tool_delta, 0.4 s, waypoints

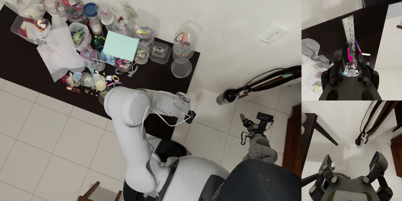R 604 959 63, 22 59 78, 96 0 -28, 121. L 125 962 100, 0 100 0, -57 0 -82, 16. Camera 1151, 0 99 17, 100 0 0

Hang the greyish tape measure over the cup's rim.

L501499514500500500484
